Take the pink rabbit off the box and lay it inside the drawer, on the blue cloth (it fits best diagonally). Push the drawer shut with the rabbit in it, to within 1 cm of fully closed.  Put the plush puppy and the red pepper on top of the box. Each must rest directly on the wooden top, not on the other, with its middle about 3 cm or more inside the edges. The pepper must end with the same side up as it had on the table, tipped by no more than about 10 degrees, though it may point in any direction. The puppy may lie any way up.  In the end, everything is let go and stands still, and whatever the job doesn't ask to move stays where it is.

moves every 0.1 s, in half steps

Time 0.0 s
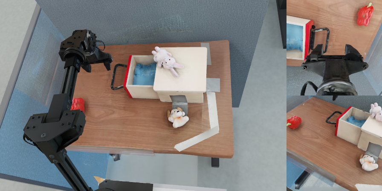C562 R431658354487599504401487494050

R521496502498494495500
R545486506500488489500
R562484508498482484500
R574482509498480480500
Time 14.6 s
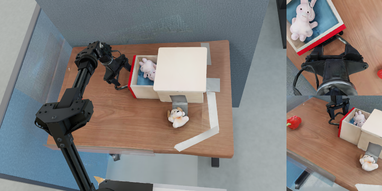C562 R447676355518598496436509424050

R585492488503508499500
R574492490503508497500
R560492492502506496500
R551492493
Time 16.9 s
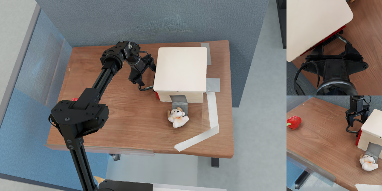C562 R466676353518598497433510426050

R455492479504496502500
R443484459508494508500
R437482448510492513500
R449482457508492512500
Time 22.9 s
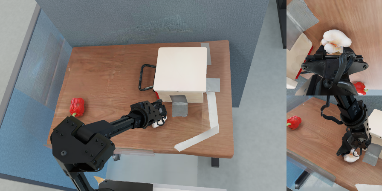C562 R466690326478592532443515419034

R498500499498500499467
R500500500500500500466
R501500498500500500467
R508476490499504502490
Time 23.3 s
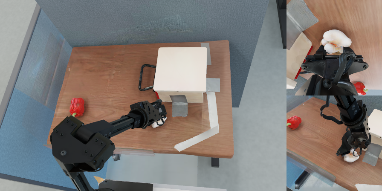C562 R465690325478593531443514419034

R514454482499508502490
R522432488503510499490
R530418500506510496490
R524444504506506496490
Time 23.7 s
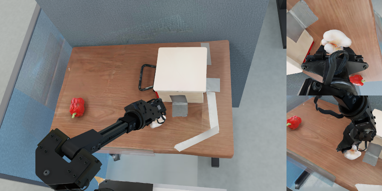C562 R467680323478593530440512421034

R515472506506504496490
R507490503
R506490502
R506492502
R507492503
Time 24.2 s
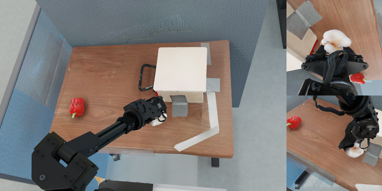C562 R467678323479593531439513422034

R506494502
R504496502
hold
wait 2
R508480501
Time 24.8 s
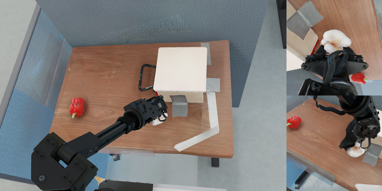C562 R468677323479593532439513422034

R514462502500504500490
R534438512501510498490
R547422522501512498490
R554436531500512500490
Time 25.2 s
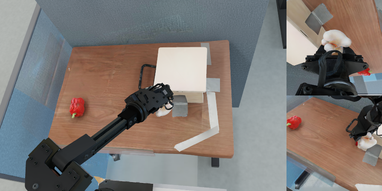C562 R475665327481593533434513426034

R554458538499512502490
R548472535499510502490
R546492541497508503490
R550502547498510504490
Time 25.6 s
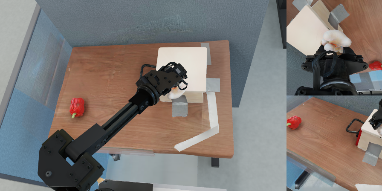C562 R485657335484592535429514431034

R548508546498508504490
R530512528497506503490
R521518522
R521522522497504501490
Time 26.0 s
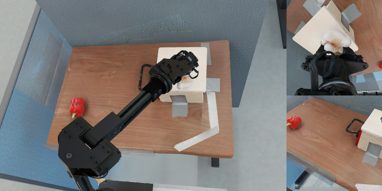C562 R491658341485592535426513434034

R520524524
R516522520498504504490
R513520516
R507516509
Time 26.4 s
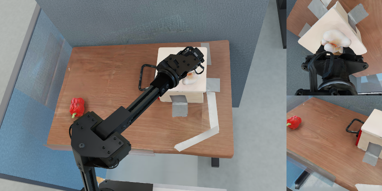C562 R495660345485592536425513435034

R504516506
R504518506499502502490
R505522509499504502490
R507520509
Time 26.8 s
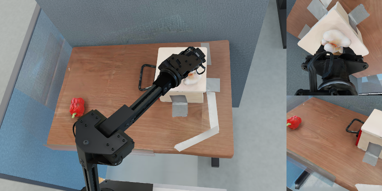C562 R495662345485593535424511436034

R505518509502502501490
R501514507
R500510504
R499510502
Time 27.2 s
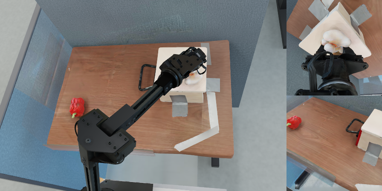C562 R496663346486592535424512437034

R497510501
R499510502
R498510504
R497508501
R497504501
